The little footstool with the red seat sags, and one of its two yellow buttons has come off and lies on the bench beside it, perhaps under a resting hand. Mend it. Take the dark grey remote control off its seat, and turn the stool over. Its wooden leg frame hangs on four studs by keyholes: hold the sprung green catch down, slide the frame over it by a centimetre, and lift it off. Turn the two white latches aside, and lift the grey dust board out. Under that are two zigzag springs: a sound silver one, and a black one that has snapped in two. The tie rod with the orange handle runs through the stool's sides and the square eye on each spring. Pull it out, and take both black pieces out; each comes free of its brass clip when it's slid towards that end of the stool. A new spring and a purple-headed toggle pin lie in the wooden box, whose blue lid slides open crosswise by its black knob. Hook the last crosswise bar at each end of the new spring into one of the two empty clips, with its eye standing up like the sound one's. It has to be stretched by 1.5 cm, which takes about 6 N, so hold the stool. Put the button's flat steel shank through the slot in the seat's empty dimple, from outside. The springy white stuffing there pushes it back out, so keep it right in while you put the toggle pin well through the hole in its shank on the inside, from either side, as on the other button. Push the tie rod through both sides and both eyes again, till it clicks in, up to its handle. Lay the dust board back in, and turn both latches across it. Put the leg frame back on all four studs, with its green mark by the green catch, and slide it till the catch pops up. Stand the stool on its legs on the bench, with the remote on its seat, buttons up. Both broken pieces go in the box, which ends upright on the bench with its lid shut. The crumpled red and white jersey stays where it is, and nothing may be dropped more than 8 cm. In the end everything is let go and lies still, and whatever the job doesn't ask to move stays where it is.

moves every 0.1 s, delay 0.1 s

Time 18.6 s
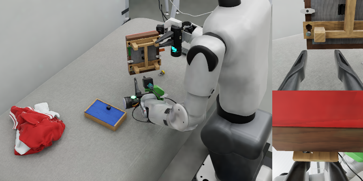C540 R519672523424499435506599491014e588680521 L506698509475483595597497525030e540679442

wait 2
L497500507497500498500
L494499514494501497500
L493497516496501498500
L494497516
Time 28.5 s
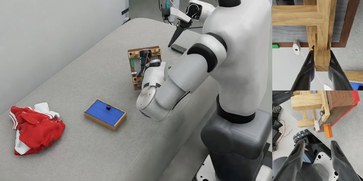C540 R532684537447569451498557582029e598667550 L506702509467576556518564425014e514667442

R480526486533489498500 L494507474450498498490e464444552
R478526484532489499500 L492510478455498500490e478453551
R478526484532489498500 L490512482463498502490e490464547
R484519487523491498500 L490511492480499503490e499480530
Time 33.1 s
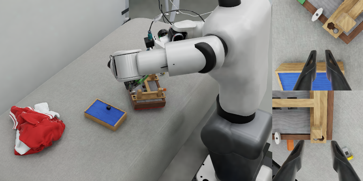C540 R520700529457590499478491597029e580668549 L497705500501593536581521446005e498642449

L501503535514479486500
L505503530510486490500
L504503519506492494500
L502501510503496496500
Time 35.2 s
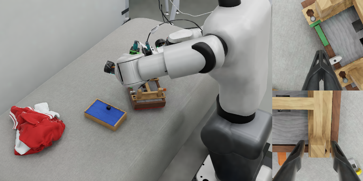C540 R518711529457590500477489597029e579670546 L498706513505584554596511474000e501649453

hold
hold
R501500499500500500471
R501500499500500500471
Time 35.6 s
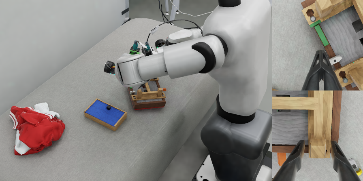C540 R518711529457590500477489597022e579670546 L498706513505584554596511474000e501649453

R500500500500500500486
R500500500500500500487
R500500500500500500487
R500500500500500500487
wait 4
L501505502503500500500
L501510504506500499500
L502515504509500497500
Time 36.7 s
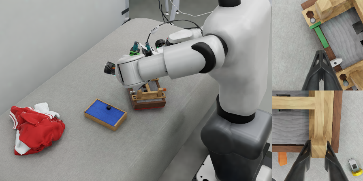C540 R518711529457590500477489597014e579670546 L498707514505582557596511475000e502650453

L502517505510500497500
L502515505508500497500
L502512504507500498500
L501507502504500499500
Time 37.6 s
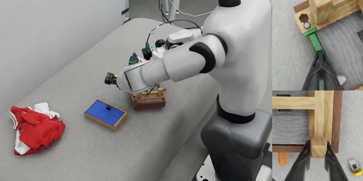C540 R518711529457590500477489597014e579670546 L498714516509572569597510477000e506657456

L500503501
L500502500
L501502500
L500504500
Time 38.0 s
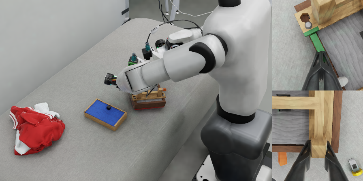C540 R518711529457590500477489597014e579670546 L498715517509572569597510477000e506657456

L500504500
L501503499
L500500500
hold
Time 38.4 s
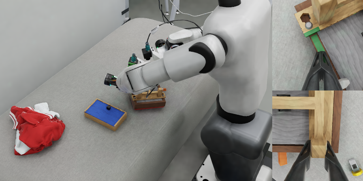C540 R518711529457590500477489597014e579670546 L498715517509571569597510477000e507658457

L500499500
hold
L499500500
L498501500
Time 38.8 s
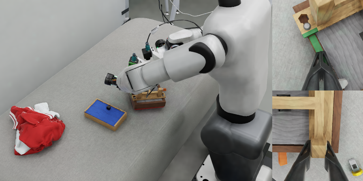C540 R518711529457590500477489597014e579670546 L498715517509572569597510476000e507658457

hold
hold
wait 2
L500501500
L500502500
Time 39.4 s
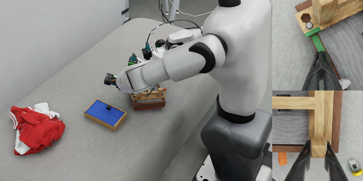C540 R518711529457590500477489597014e579670546 L498715517509572569597510477000e507658457

hold
L501502499
L501502498
L501502498
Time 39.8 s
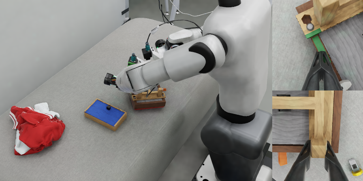C540 R518711529457590500477489597014e579670546 L498715518509571569597511477000e507658457

L500502498
L500502499
L500502499
L500502498
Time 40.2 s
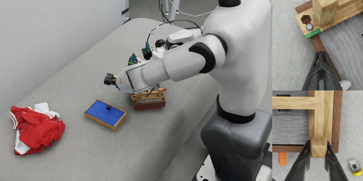C540 R518711529457590500477489597014e579670546 L498715518509571569597510477000e507658457

L500502498
R500500500500500500514 L500502499
L500502499
L500502498
R500500500500500500492 L500502498
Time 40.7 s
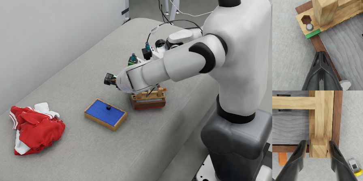C540 R518711529457590500477489597026e579670546 L498715518509571569597510477000e507658458

R500500500500500500491 L500502498
R500500500500500500495 L500502498
L500502498
L500502498
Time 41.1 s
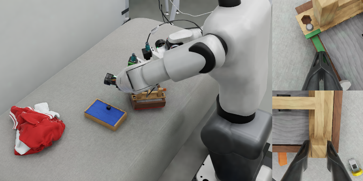C540 R518711529457590500477489597018e579670546 L498715518509571569597510477000e507658458

L500502498
L500502498
L500502498
L500502498
L500502498
R501500498 L500502499
R501501496 L500502499
R501501494 L500502498
R501500494 L500502498
R501500496 L500502498
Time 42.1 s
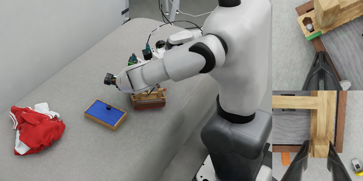C540 R518711528457590500477489597018e579671545 L498715518509571570597510477000e507658458

R500500498 L500502498
L500502498
L500502498
L500502498
L500502498
L500502498
L500502498
R500500500500500500482 L500502498
R500500500500500500482 L500502498
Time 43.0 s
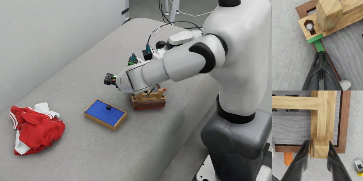C540 R519711527457590500477489597016e579671545 L498715518509571570597510477000e507658458

R500500500500500500487 L500502498
R500500500500500500487 L500502498
R500500500500500500487 L500502498
L500502498
L500502498
L500502498
L500502498
L500502498
L500502498
L500502498
L500502498
R500499500500499500490 L500502498
R499498500501498500490 L500502498
R499497499 L500502498
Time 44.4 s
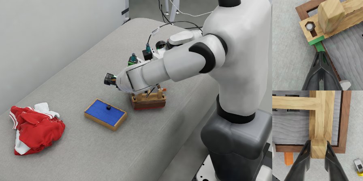C540 R518711527457591500476489596014e579671545 L498715518509571570597510477000e507658458

R499498497 L500502498
R500498497 L500502498
R500498497 L500502498
R500497499 L500502498
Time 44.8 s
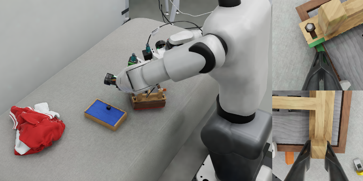C540 R518711526458591501476488596014e578671545 L498715518509571570597510477000e507658458

R500496500 L500502498
R499496501 L500502498
R499496502 L500502498
R499495503 L500502498
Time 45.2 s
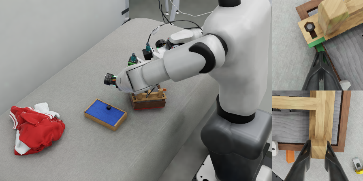C540 R518709526458591500475488596014e578670545 L498715518509571570597510477000e507658458

R499494503 L500502498
R499496502 L500502498
L500502498
L500502498
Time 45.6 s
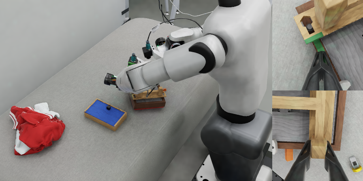C540 R518708527457591500475488596014e578670546 L498715518509571569597510477000e507658457

L500502498
L500502498
L500502498
L500502498
L500502498
L498500498
L496498497
R504495501 L492495496
R509491502 L489492497
R521492508 L489490498
R530492514 L490489498
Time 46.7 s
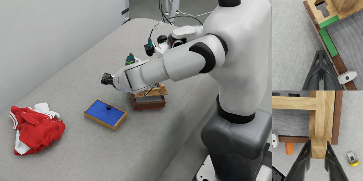C540 R521705528457590500475488596014e582669548 L495714516509572568597510476000e506656456

R538497527499506499490 L493485499
R541501537498511500490 L495482499
R537507546498519501490 L496485499
R531512551497525501490 L497490500
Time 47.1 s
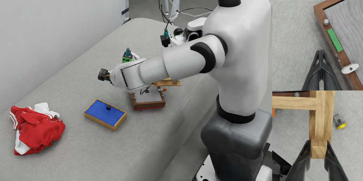C540 R536704541456590503487491599014e597662555 L493708515510573568597510476000e503653453

R529515553497527500490 L503496499499496500500
R527515554497528500490 L509499497497492500500
R526514552497527501490 L523503491491485499500
R526514551497527501490 L533505486487478498500
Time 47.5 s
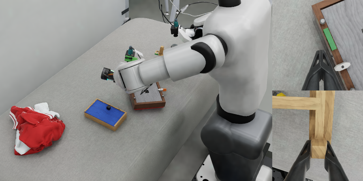C540 R547709563457589515527497596014e607656556 L496708513502576565598510485000e502652451

R519517538497520500490 L538505485486477497500
R512519526498513500490 L538506485485477497500
R505517512499507501490 L529504490490485498500
R500516503 L519503494494492499500e508513501
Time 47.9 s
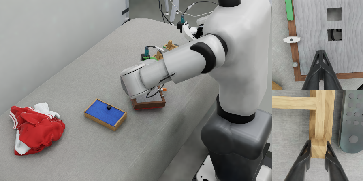C540 R554716578461589523551500586014e608657555 L511710507486588545598507517000e504655449

R499510500 L508501498497496500500e506510498
R500503500 L503500501
hold
hold
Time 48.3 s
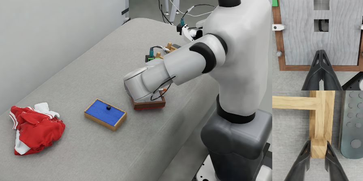C540 R554719578461589523552501585014e606660554 L514711506484590540597508522000e506658449

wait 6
R500502500
R499503500
R499502500
R499501500
R499502500
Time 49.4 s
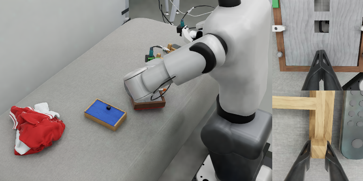C540 R554720578461589523552500585014e606660554 L514711506484590541597508522000e506658449

R499503500
R499503501
R499502501
R500500500
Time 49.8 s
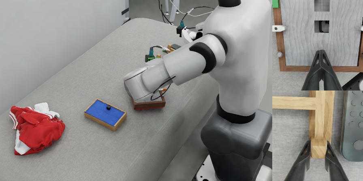C540 R554721578461589523552500586014e605661553 L514711506484590541597508522000e506658449

R500500500
R500499500
hold
R500499500500500500515 L507501503
R500499500500500500515 L514502505
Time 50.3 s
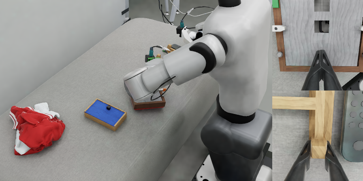C540 R554721578461589523552500586015e605661553 L515711506484590541597508522000e506659450

R500499501500500500511 L527506509
L537508514
R502493499 L530511511500501499500e522521509
R503487499 L520512507
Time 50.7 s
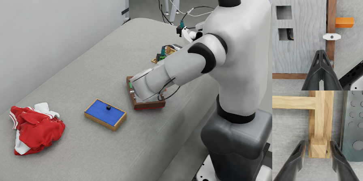C540 R554721578461589523552500586027e606660554 L526713511483590541597508522000e511664455

R504476496500500500488 L508512503
R504467493499500499488 L502513501
R492470484498500497493 L500508503e511509497
R480475476496500495500 L500501506e510508498
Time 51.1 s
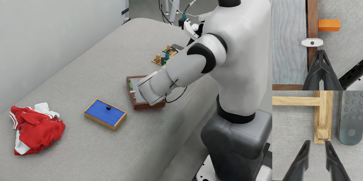C540 R555710575463590522552501585016e610654556 L529718513484589542597508522000e516668456

R481482480497499497500 L500500506
R486488488498499499500 L500499507
R493495494 L499499505
R497498499 L497499504e506504499
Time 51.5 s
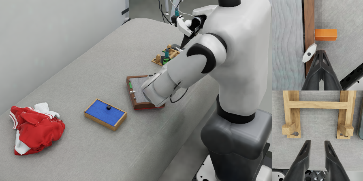C540 R548704568467593518552502585015e607654558 L529718515484590541597507522000e519670457

L497499504e507505498
Re502506495 L499501502
Re502507495 L500494501
L502488499
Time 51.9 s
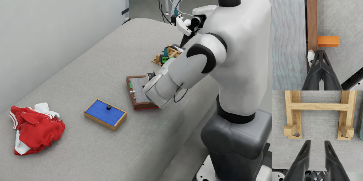C540 R548703568467593518552502585015e606655557 L528718517484590541597507522000e521671457

L488489495
L475492490e494500483
L460494484e490497477
L451497479
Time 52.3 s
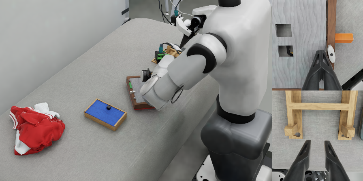C540 R548703568467593517552503585015e606656557 L521713514484590542597507521000e517669453

L449496481
Re501507495 L452496482
Re501507494 L466501488
L478505493
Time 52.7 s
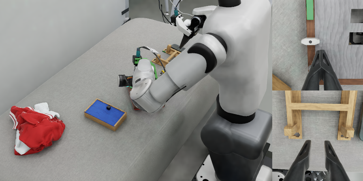C540 R548703568467593518552502585015e607657556 L502712507485590541597507521000e512666446

L490508497
L496510500
L499507504
L499502506
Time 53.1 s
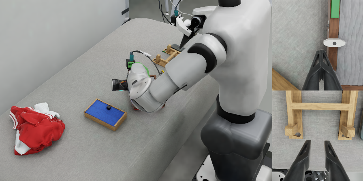C540 R548703568467593517552503585015e607657556 L497716506484590541597507522000e511665446

L498498508
Re501506495 L498498508
Re501507494 L500499506
L500499505
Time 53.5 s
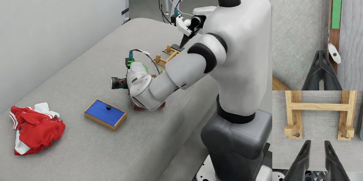C540 R548703568467593517552502585015e607658555 L497716509484590541597507522000e512665449

L500499504
L501499504
L501494502
L500488500
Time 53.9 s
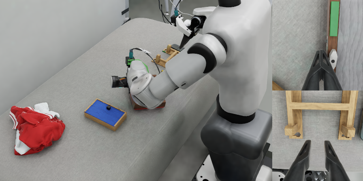C540 R548703568467593517552503585015e607659554 L497715510484590541597507522000e512665450

L509489497
L520491494
Re500506495 L532496490
Re500507494 L539499489
